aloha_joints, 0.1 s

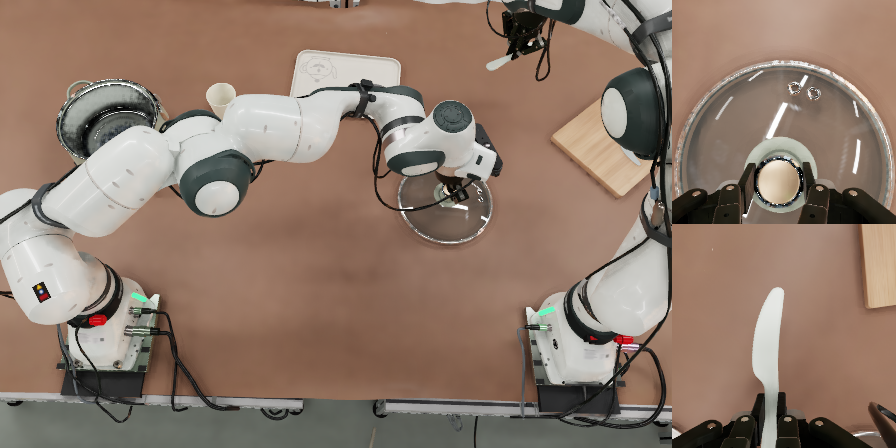R joints 43 18 -34 -107 11 121 61, 606 -399 223, 0 -1 -100, -84 -54 0, 14. L joints -57 64 -22 -57 26 130 -11, 305 -260 73, 9 -22 -97, -93 -37 0, 43. Camera -297 24 1180, 41 0 -91, 3 -100 2
[-0.987, 1.112, -0.389, -1.001, 0.457, 2.277, -0.196, 0.48, 0.752, 0.307, -0.597, -1.860, 0.200, 2.112, 1.063, 0.16]

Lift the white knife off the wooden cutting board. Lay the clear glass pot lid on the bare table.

[-0.984, 1.103, -0.393, -1.010, 0.458, 2.274, -0.195, 0.03, 0.751, 0.309, -0.597, -1.857, 0.200, 2.111, 1.062, 0.00]
